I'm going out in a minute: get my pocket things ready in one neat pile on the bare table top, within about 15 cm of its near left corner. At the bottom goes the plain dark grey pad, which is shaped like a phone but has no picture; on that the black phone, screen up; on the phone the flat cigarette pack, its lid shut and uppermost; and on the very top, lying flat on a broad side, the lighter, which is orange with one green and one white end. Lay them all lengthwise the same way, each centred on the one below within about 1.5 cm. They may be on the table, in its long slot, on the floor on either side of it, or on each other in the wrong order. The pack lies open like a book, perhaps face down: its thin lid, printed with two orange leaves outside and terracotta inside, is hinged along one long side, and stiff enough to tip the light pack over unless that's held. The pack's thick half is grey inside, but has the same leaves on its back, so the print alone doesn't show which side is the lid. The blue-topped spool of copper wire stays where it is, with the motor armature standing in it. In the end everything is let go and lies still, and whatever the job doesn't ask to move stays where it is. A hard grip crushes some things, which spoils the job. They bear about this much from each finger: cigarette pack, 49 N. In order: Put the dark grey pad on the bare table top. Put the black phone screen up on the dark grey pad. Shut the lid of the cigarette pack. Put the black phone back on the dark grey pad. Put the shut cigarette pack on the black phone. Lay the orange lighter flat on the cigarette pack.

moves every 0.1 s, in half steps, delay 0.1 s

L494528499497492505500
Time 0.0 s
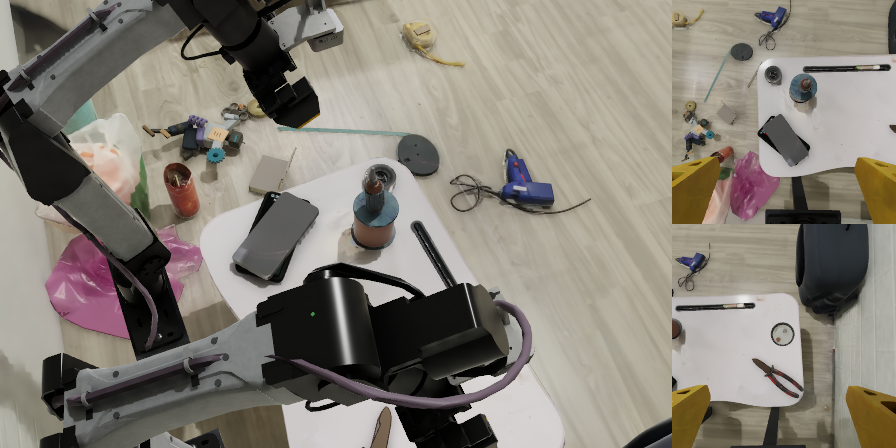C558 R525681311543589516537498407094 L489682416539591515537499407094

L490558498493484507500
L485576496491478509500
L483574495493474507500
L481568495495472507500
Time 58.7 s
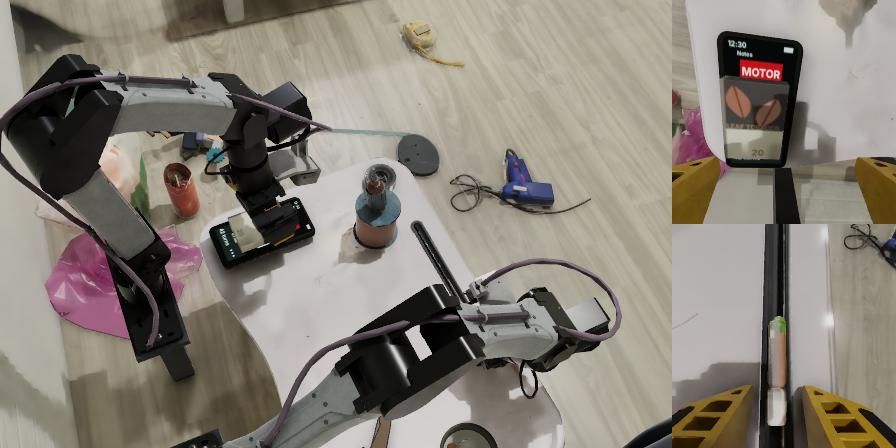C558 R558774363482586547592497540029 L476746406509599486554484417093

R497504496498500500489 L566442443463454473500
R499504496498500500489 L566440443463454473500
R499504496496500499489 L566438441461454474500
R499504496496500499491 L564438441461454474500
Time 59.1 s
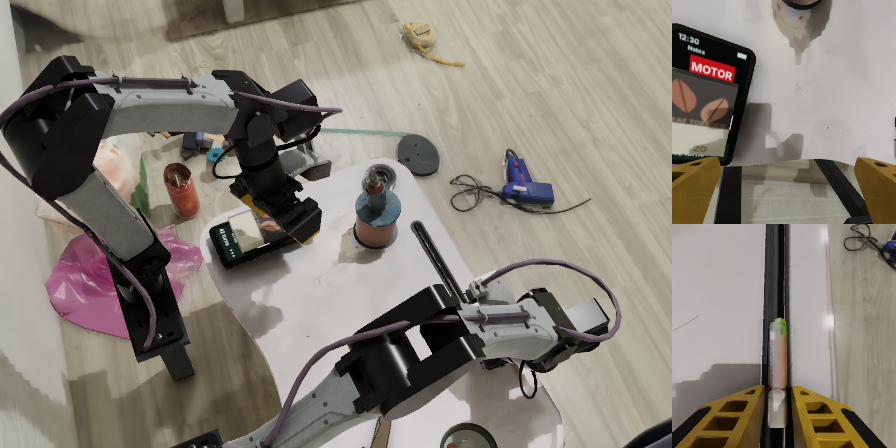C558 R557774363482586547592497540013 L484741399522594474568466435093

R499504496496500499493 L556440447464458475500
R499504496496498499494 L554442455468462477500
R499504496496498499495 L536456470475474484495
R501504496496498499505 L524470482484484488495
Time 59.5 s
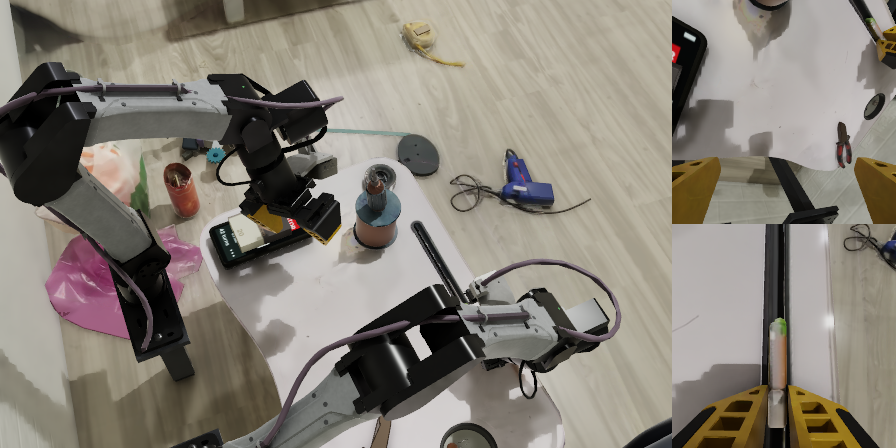C558 R557774363482586547592497540012 L489736393535588467575453454092

R501504496 L517476491490492489489
R501504496 L513478494494498489489
R501504496 L511478494496500488489
R502504498 L512480496498502488489
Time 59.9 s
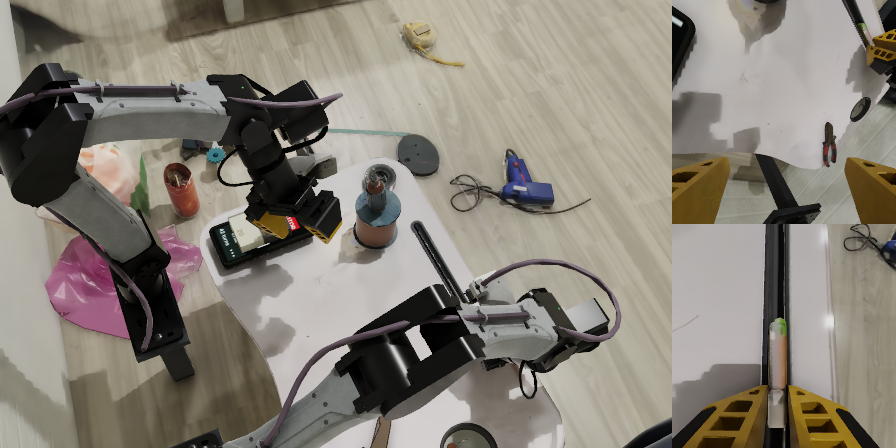C558 R557774363482586547592497540012 L490735392536586465577451459076

R502504498 L510482498500500490489
R504502497 L508488499499500494489
R504502497 L504494499500500498489
R504504497 L502498502500500498491
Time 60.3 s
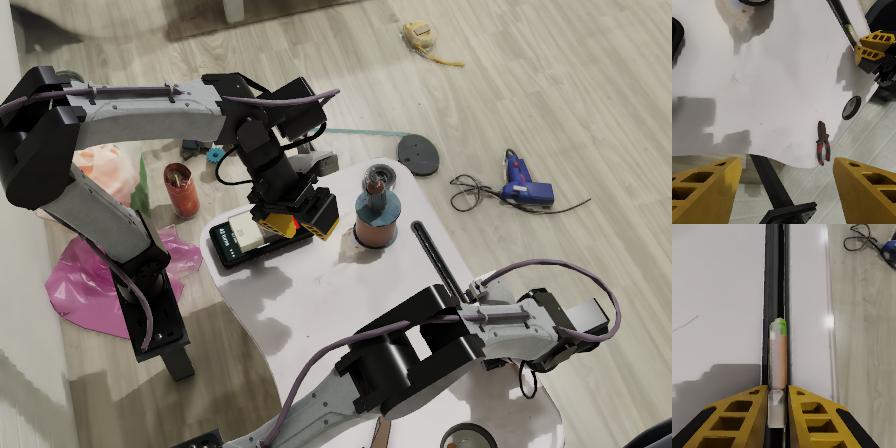C558 R557774363482586547592497540012 L491733392540585465575448459059

R504502497
R504502497
R504502497
R504502497
R504502497
R515478504501500492500
R528454508504500485500
R523438506502500488500
R517422503503500491500
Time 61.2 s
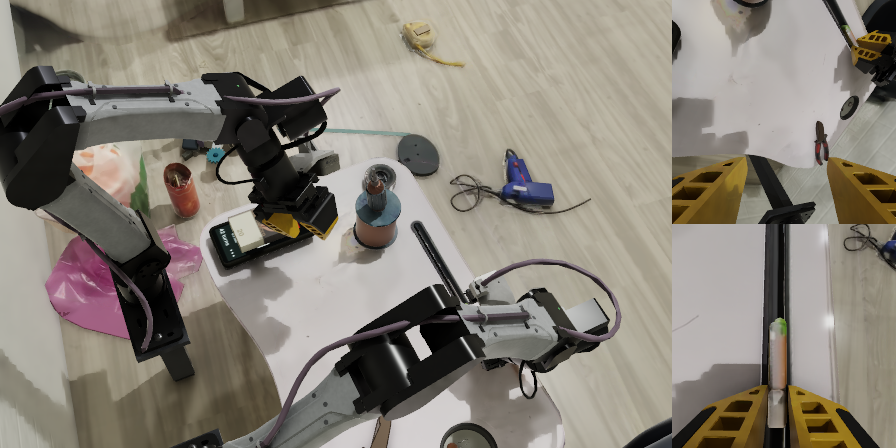C558 R557774363482587547592498540012 L491733392540584464575447459055

R501412508504506497500
R482406513507510505500
R452410518509520521500
R426420522512530535500
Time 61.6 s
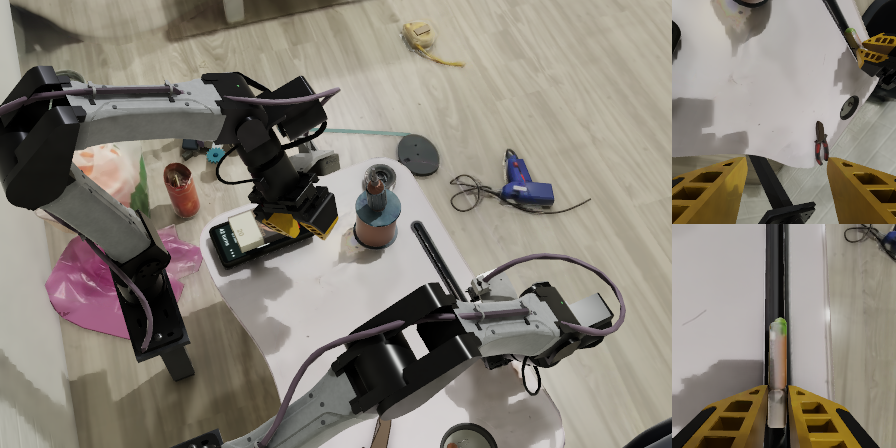C558 R555769360481589542593502537012 L491733392540584464575447459055

R418434531512534541500
R413434538515536542500
R416422544519538542500
R422414547520542539500
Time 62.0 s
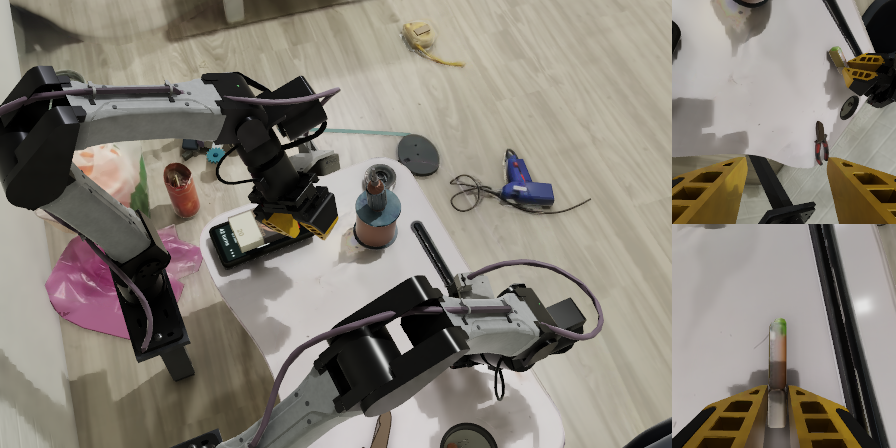C558 R539768360468585543594525521012 L491733392540584464575447459055

R425408548521544541500
R423410549521544543500
R421412549521542543500
R418414547519542546500
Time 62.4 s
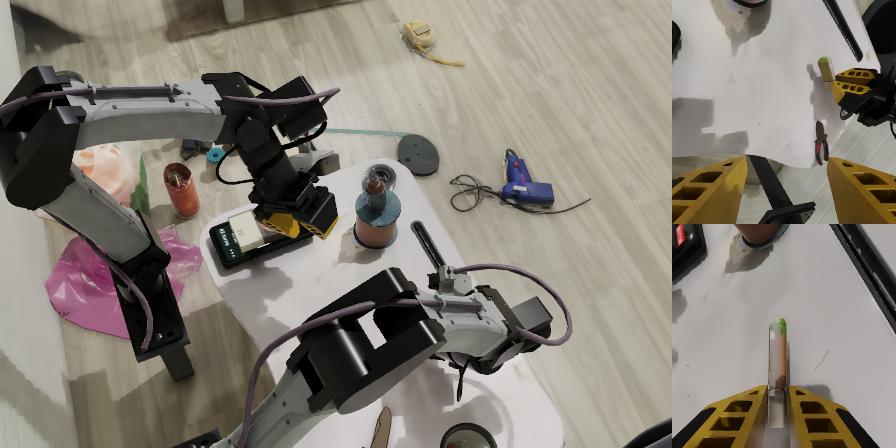C558 R526763363463578551591542502012 L491733392540584464575447459055

R416412546520542548500
R416412544520542550500
R415414540520542551500
R415414538519542554500
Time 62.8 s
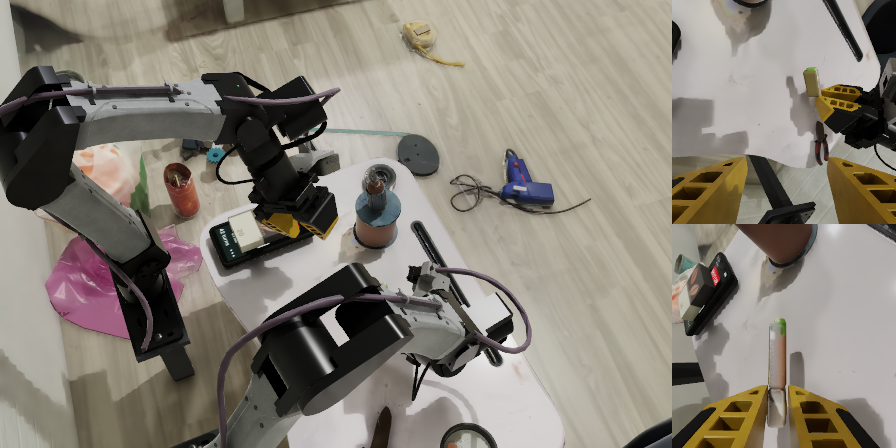C558 R512759366461569561580558485012 L491733392540584464575447459055

R438424530517530544500
R442426527515526542500
R445432527516524536500
R441432525516520536500
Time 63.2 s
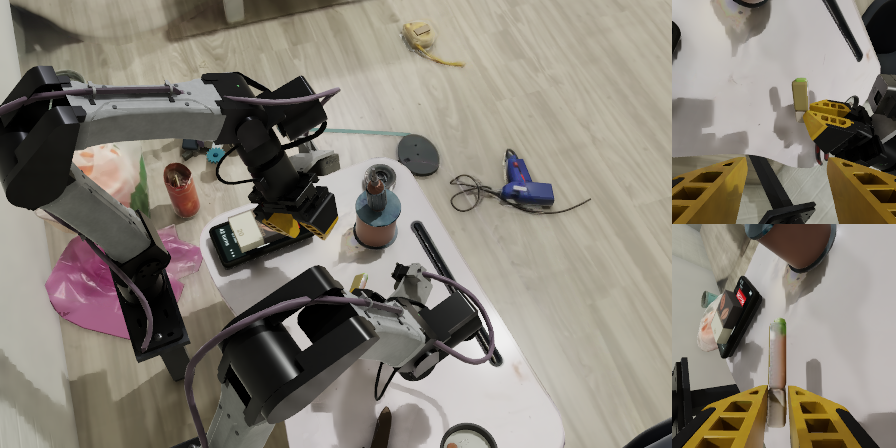C558 R503755369462562568567569474012 L491733392540584464574447459055

R453436522515514532500
R460442518515512528500
R464444518516510524500
R462444516516508522500
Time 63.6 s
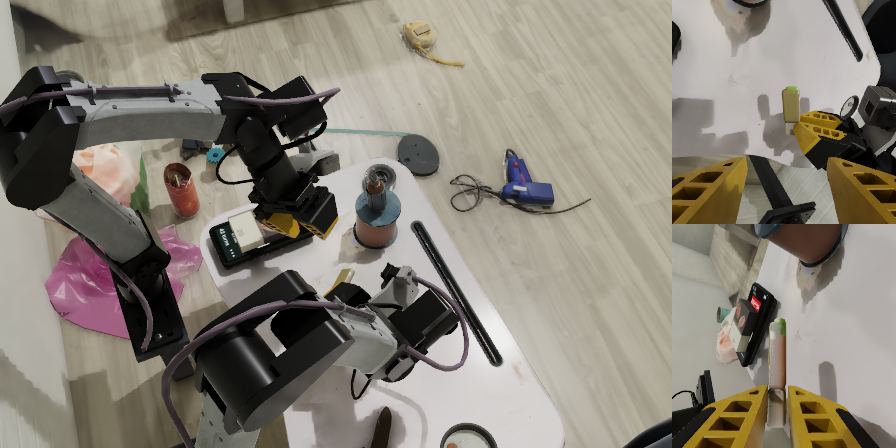C558 R498753370462558572557576468012 L491733392540584464574447459055

R466446515515506520500
R468448515515504520500
R468448515515502518500
R468448513515502516500
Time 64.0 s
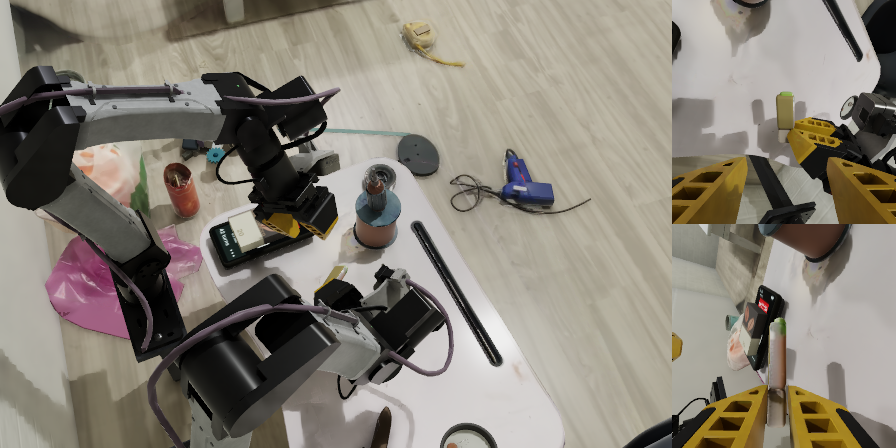C558 R495751371463555575549580465012 L491733392540584464574447459055

R470448513516500514500
R476450512516498512500
R481454511515496508500
R483456511515494506500
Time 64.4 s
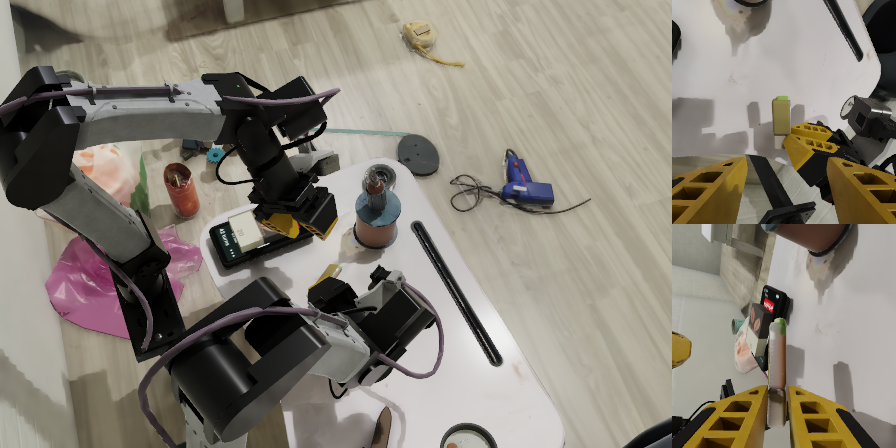C558 R493750371463554576544582463012 L491733392540584464574447459055

R483454511517492503500
R483454511516492501500
R485454510516492501500
R487462508514494502500
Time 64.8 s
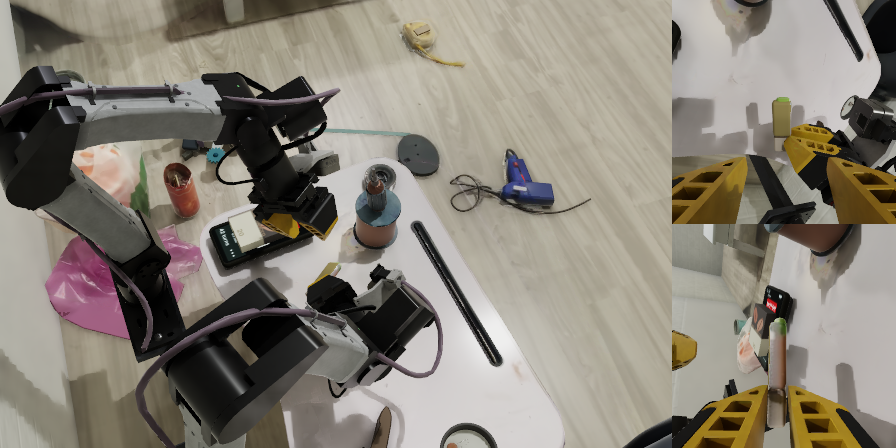C558 R492747372463552577545583466012 L491733392540584464574447459055

R489478506511494504500
R492490501505496503500
R496496501
hold
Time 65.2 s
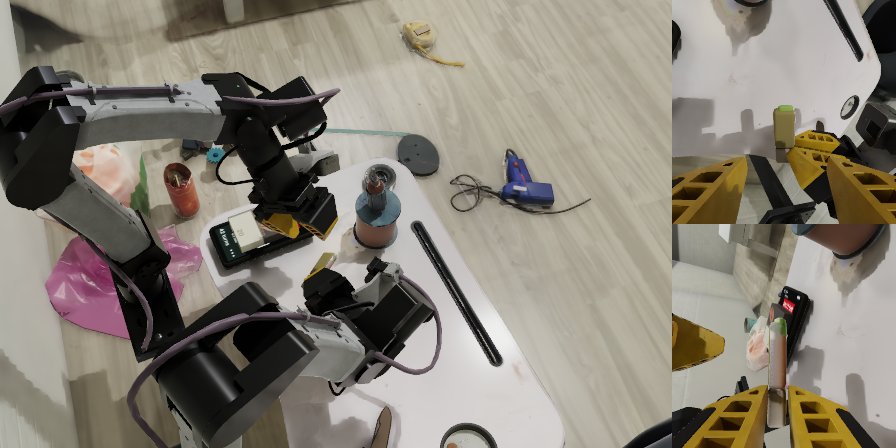C558 R491745373460548578544585471012 L491733392540584464574447459055

hold
hold
L507520493
L512536488500498502500
L509544482497496507500
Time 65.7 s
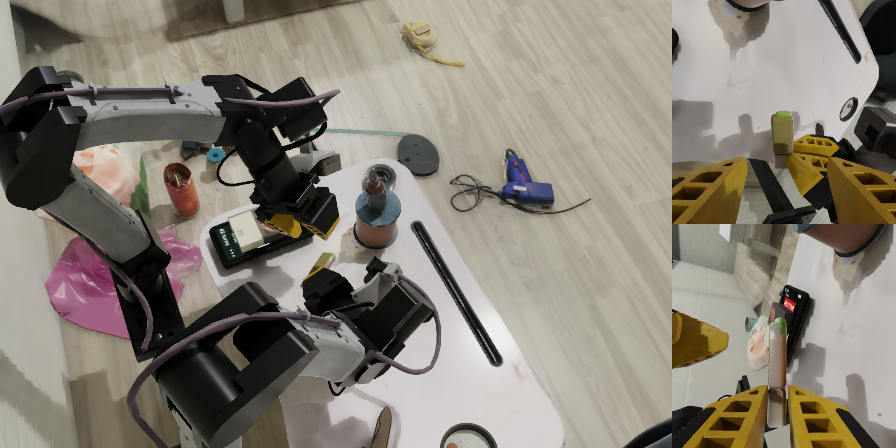C558 R491745373460548578544585471012 L493735392543584466572446457055

L507544483496496511500
L508540487496494511500
L506534489495494509500
L501524492495494509500
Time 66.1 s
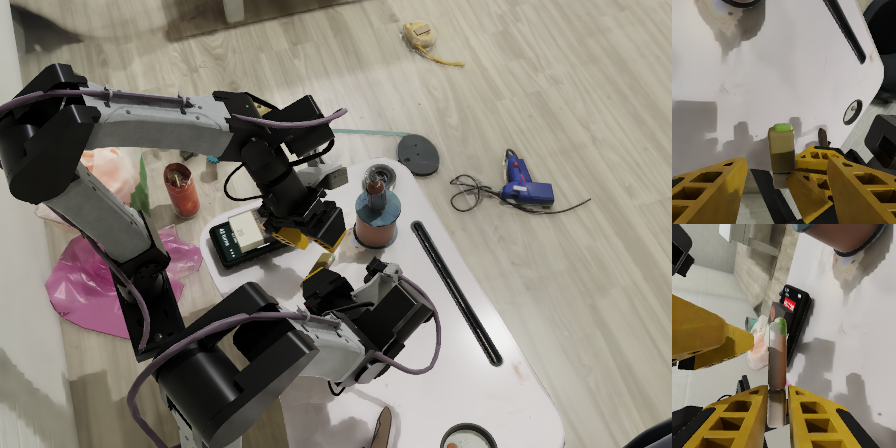C558 R491745372460548578544585471012 L495740390542584466573446457055

L497516494495496509500
L497512496497496509500
L497512496497498509500
L497512496497498507500
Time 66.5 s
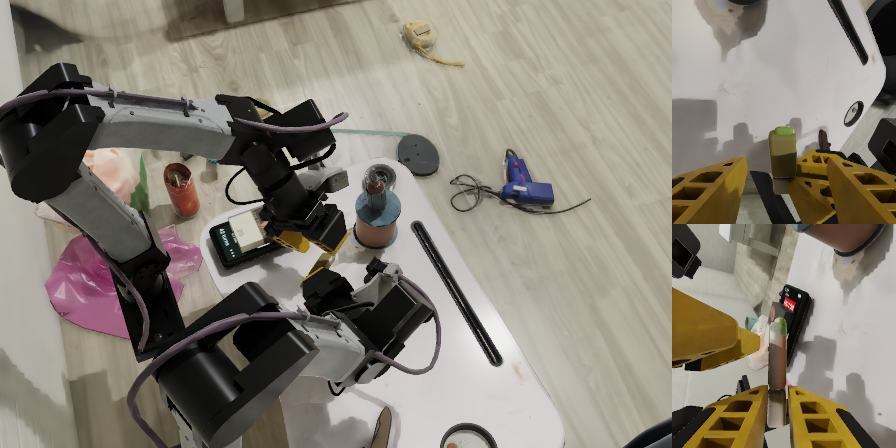C558 R491745372460548578544585471012 L494740389542584466573446458055

L499510496497498507500
L501514494497498507500
L505516495
L506512497
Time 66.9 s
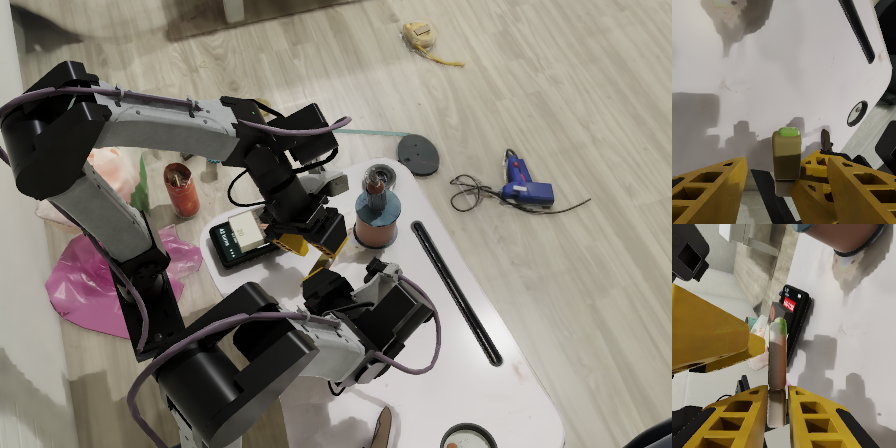C558 R491745372460548578544585471012 L495742389539585464575448459055

L506512497
L505516495
L505520493
L501516494
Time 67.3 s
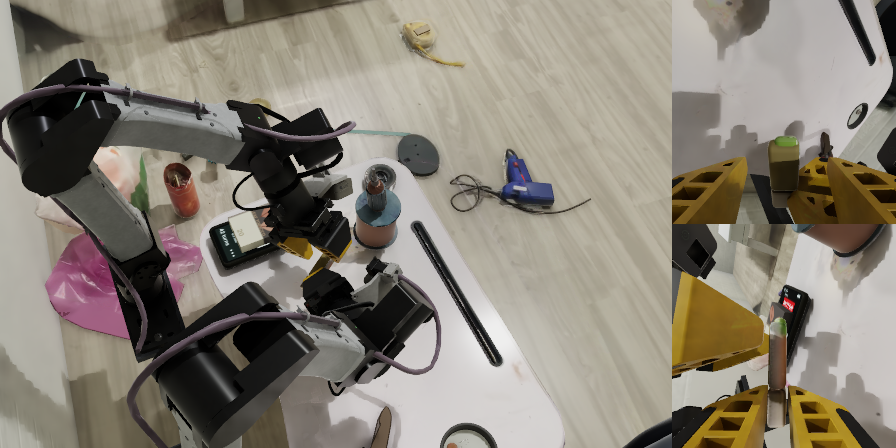C558 R491745372460548578544585471012 L496744388540585465575448459055

L499510496
L500504500
hold
hold
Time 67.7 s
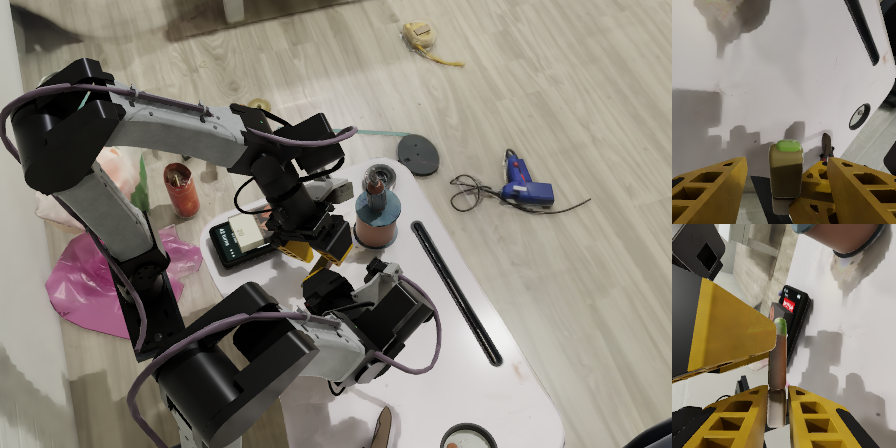C558 R491745373460548578544585471012 L496745388539585465576448460055

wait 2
L500502500500500500460
L500502500500500500460
L498500500500500500467
L498502500500500500479
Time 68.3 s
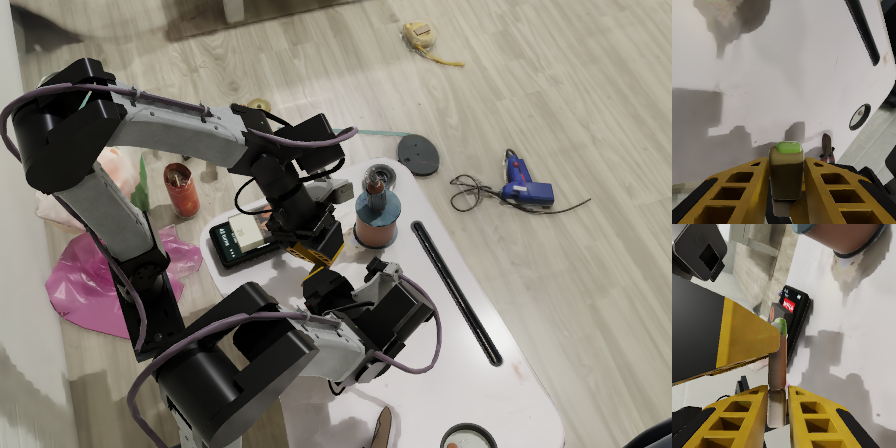C558 R491745373460548578544585471012 L496745388539585464576448460022

L498500500500500500479
L498500500500500500479
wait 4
R500500500502500500532
R500500500502500500532
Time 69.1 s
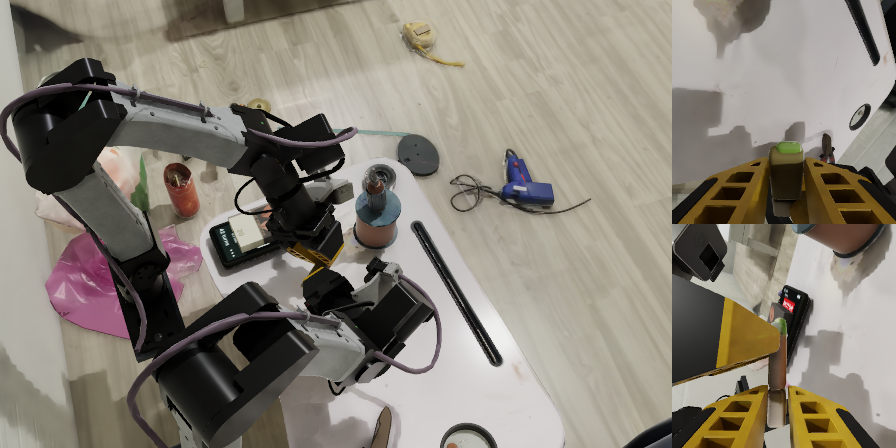C558 R491745373460548578544585471026 L496746388539585464576448460022

R517486481500500500517 L489506508
R535472462 L480512513
R549460450505500495500 L471514525506508501490
R555452449512498488500 L473508535512516500490
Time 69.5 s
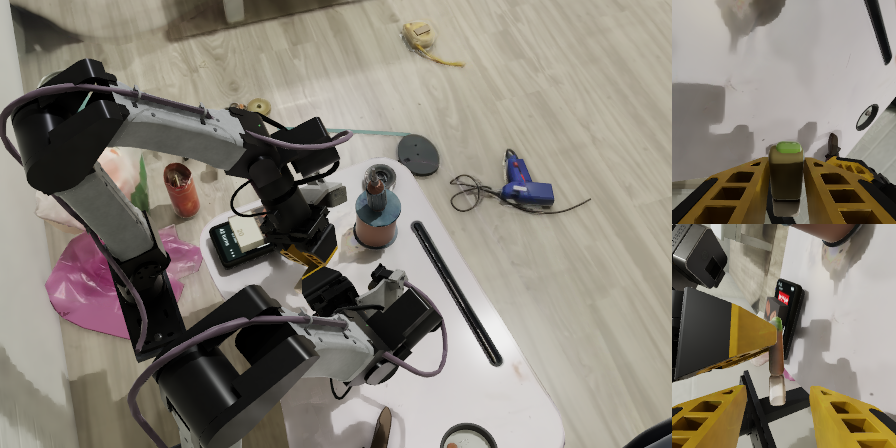C558 R494743367458550576538585465043 L492749389537586464578451461022

R539462439514496486500 L473502545523528503490
R530472431514494486500 L472504555530538508490
R525478425514494484500 L478500566536544509490
R527480425515492481500 L486494577539548506490
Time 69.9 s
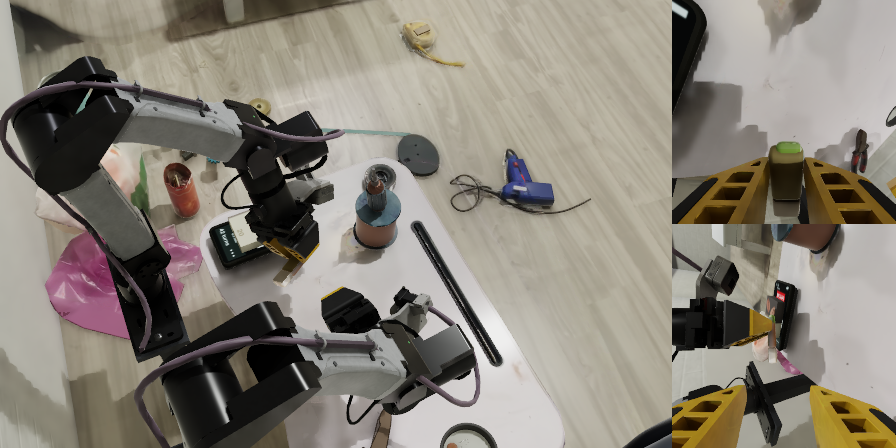C558 R499737355458549576536586464043 L485751394525591468575460447022

R524488444513492482500 L486492579541550506490
R520500460512492484500 L482494580540552508490
R511508480508494489500 L478496580540552510490
R504510489505496493500 L478496582540552512490
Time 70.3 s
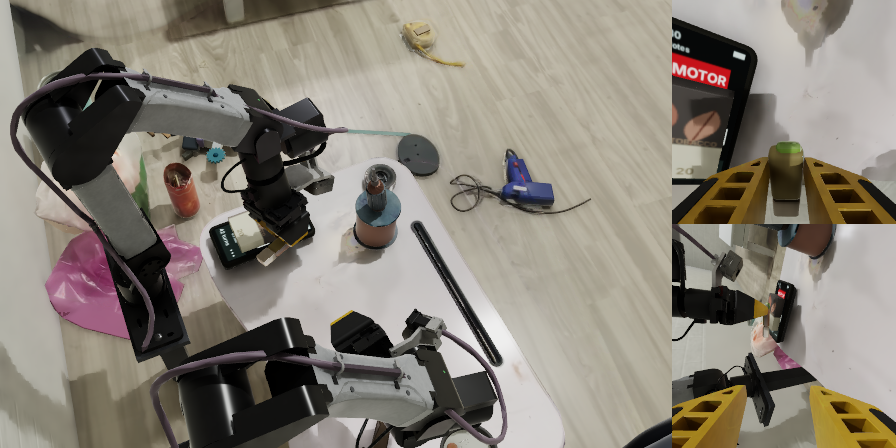C558 R502735347460548578543585469043 L481751403514597479563475426022

R501510494 L478496580538550512490
R499510496 L481494574534546513490
R499510496 L487492561528536510490
R499510496 L495500547521526505490
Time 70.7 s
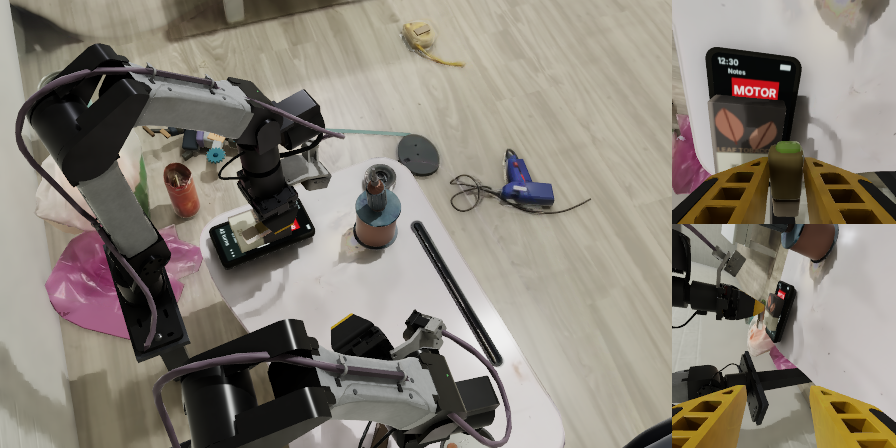C558 R503735347460549578546584471043 L477753410504600492547491412022

R499510496 L504508538514518502490
R499506496 L505514530510514502490
L501516520507510503490
L499516516506508501490
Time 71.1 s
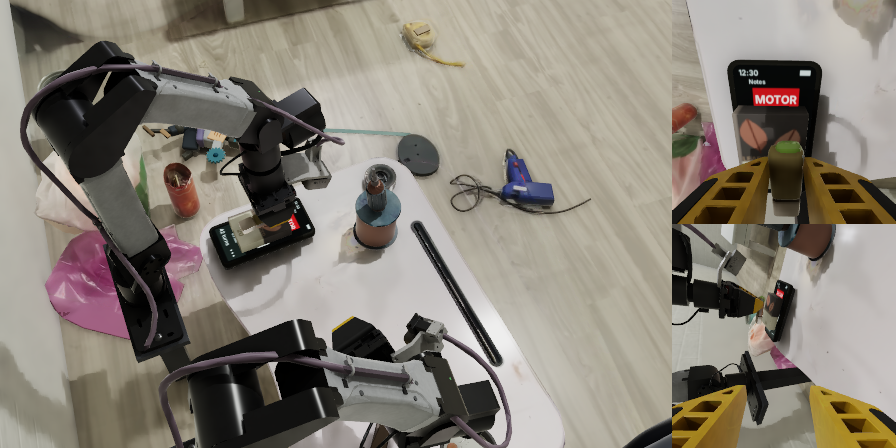C558 R503736346460548578544585471043 L478754414502600497541497409022

L496516513504506501490
L495518509
L497518507
L497514507
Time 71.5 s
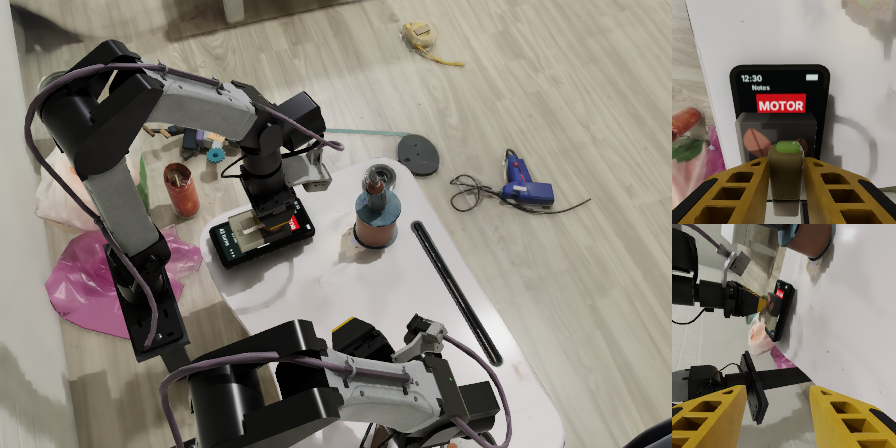C558 R503736346460548578544585471043 L478757414502600499539498408022

L499508506
L499502506
L499502506
L501502508
L501502508
L501500506
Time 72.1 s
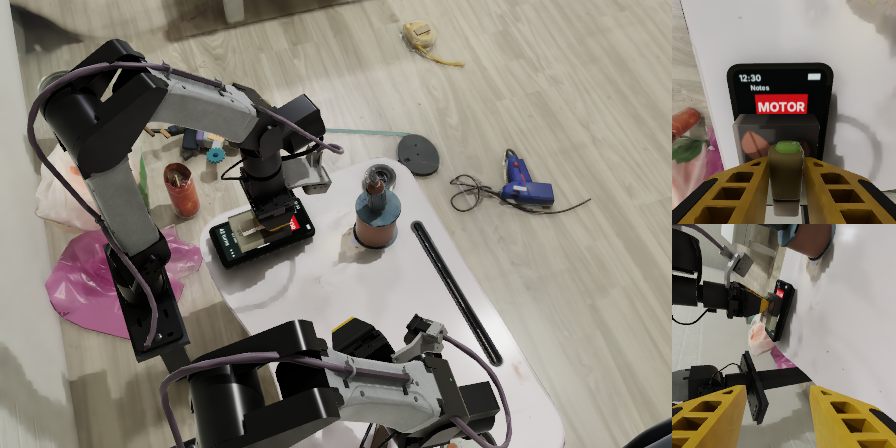C558 R503736346460548578544585471043 L477758415501600498539498408022

L501500504
L503498504
L503498504
hold
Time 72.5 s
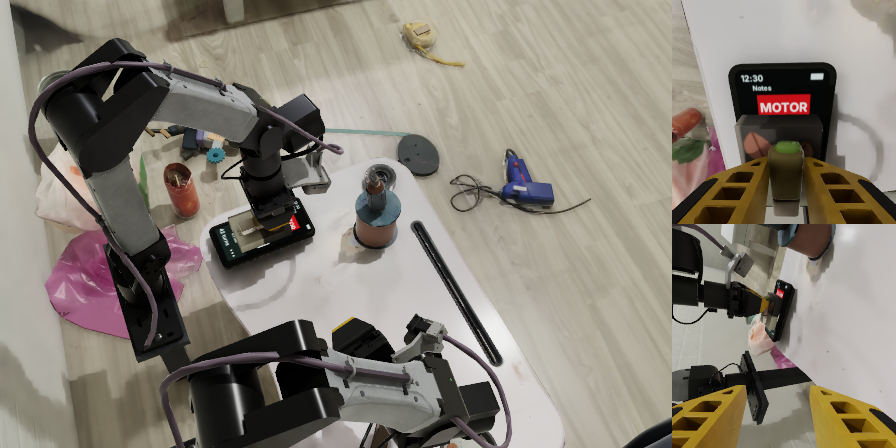C558 R503736346460548578544585471043 L477758415501600499538498408022

hold
hold
hold
hold
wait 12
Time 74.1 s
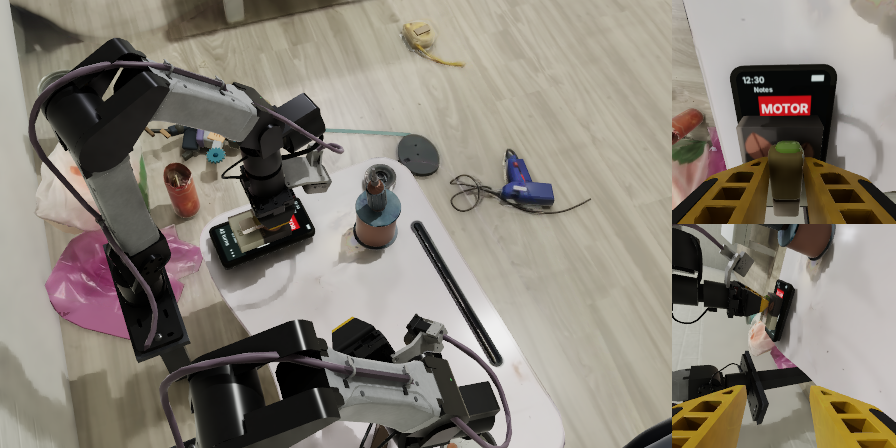C558 R503736346460548578544585471043 L477758415501600499538498408022

hold
L492506501497498507490
L482514503494498511490
L482518501492498513490
L481516495492500511490
L485512492495502509534
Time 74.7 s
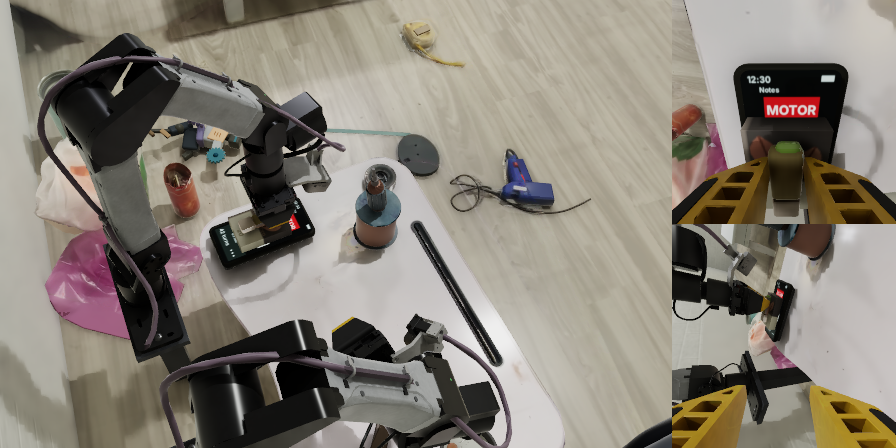C558 R503736346460548578544585471043 L477759416498600496540498408022

L485512492497502507533
L487510492497502505524
L489506492
L489506492
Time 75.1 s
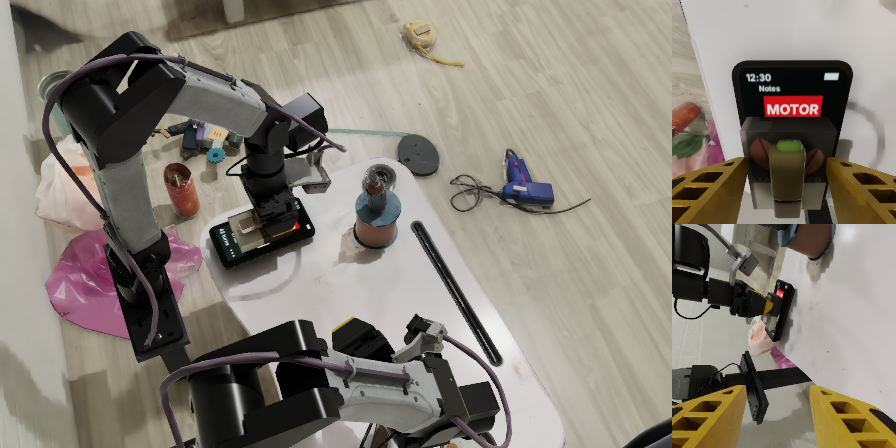C558 R503736346460548578544585471043 L476760416496600496540498408054

L489506492
L502488502502502498500
L516470512507500493500
L511444508505500493500
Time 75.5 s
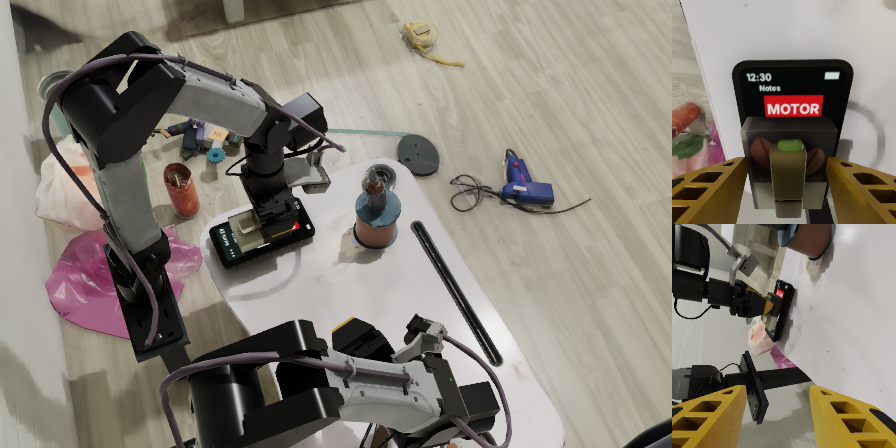C558 R503736346460548578544585471043 L476760416496600495539497408054

L509420509505500493500
L510406511507500493500
L508406515507500493500
L504410515505500495500
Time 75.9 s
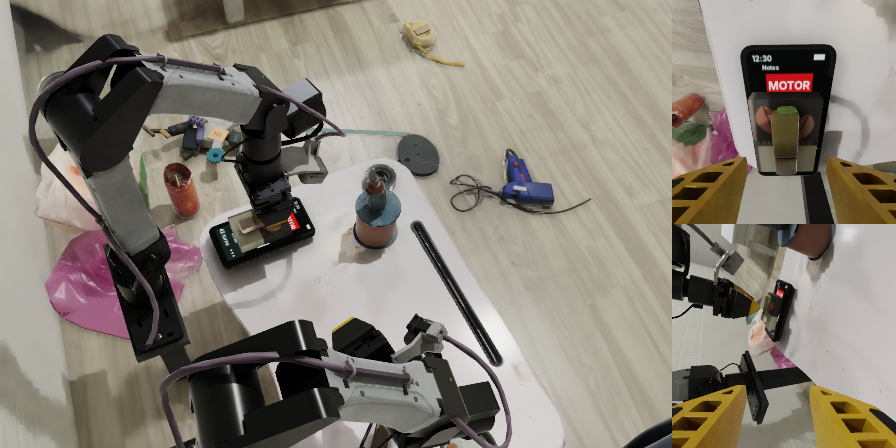C558 R503736346460548578544585471043 L475749415493600493539497408054

L502410516505500495500
L502416516505502493500
L502420516505502493500
L506444513507502493500
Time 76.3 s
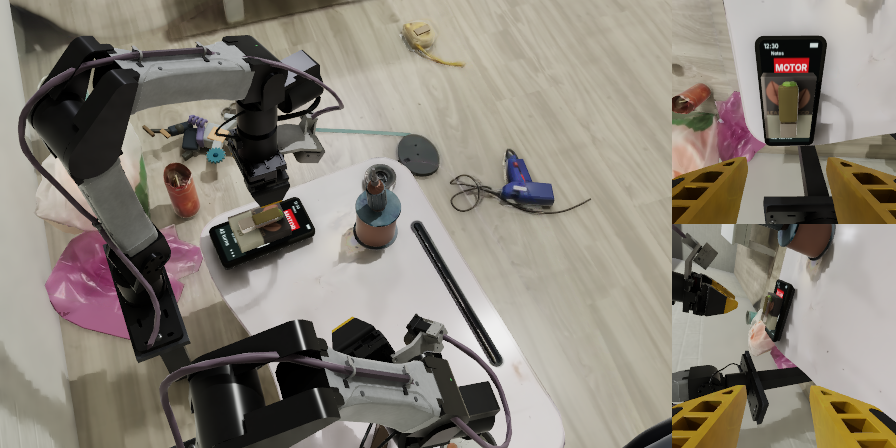C558 R503736346460548578544585471043 L473737417491599492540496408054

L509464509507502493500
L507478505507500493500
L507480505505500495500
L507480505505500495500
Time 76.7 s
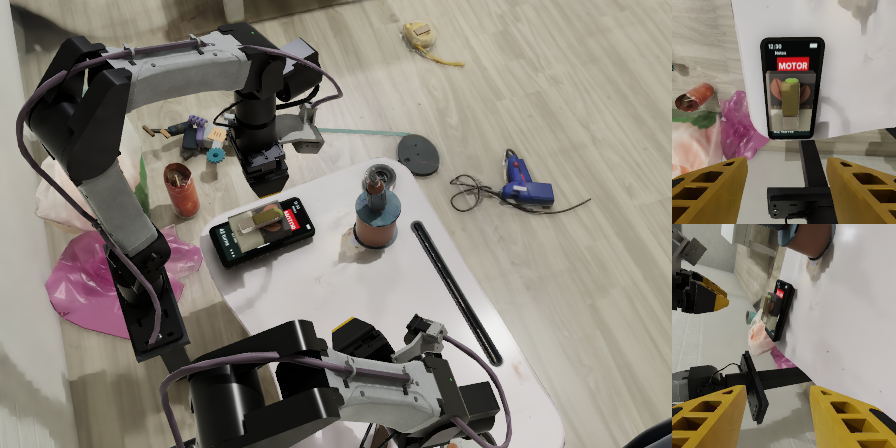C558 R503736346460548578544585471043 L473735417492599492539496408054

L507480505505500493500
L505484503505500495500
L502488502
L502496500
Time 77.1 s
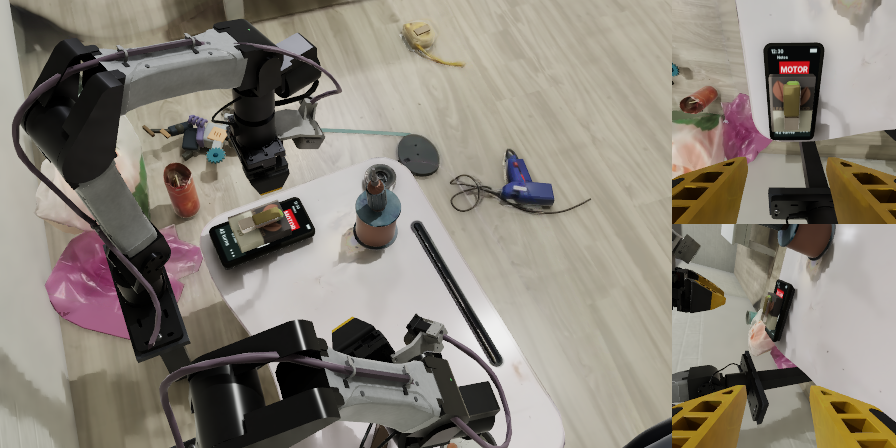C558 R503736346460548578544585471043 L474732418494600495539497408054

hold
hold
hold
hold
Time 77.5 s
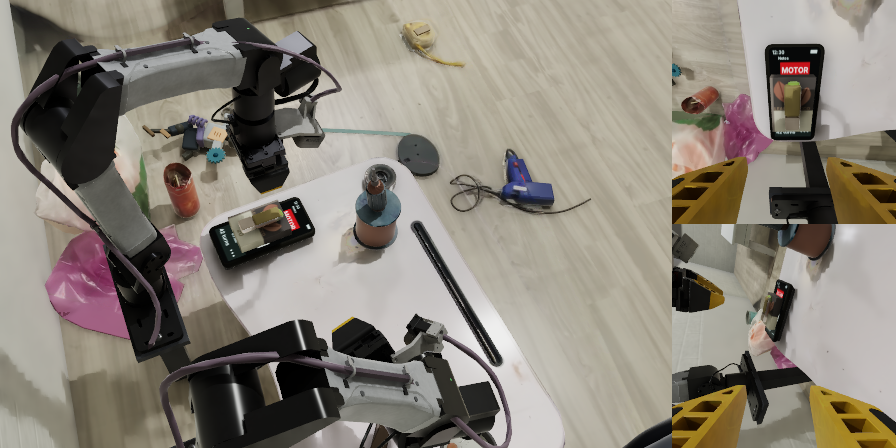C558 R503736346460548578544585471043 L474732418494600495539497408054

hold
hold
hold
hold
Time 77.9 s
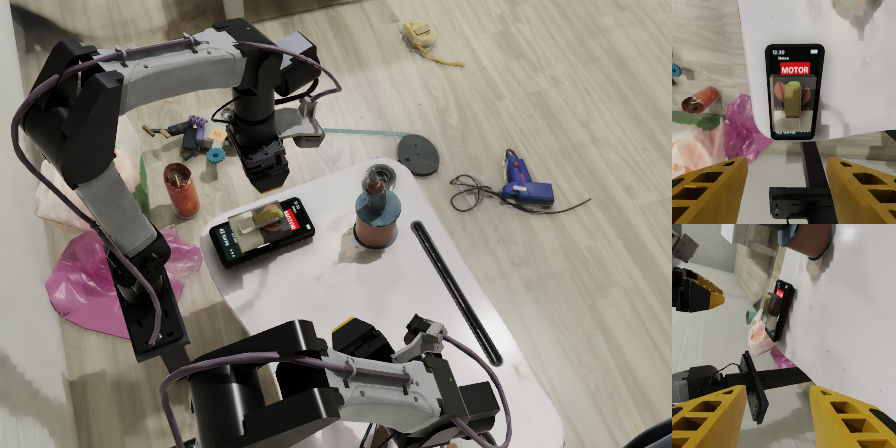C558 R503736346460548578544585471043 L474732418494600495539497408054

hold
hold
hold
hold
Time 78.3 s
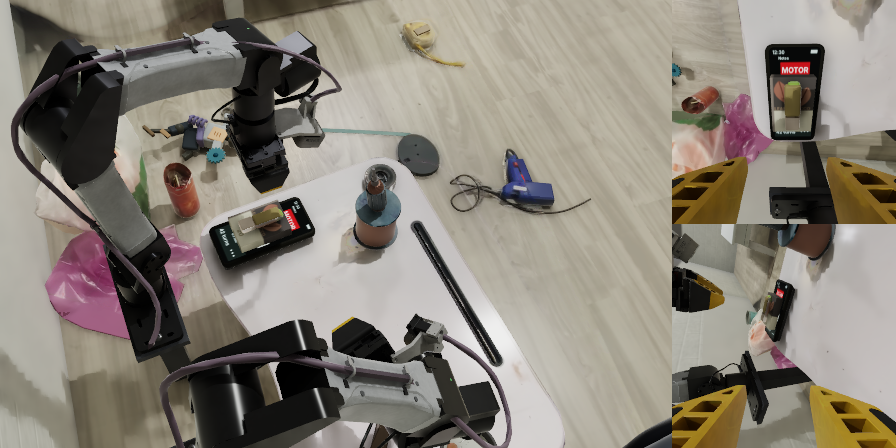C558 R503736346460548578544585471043 L474732418494600495539497408054

done
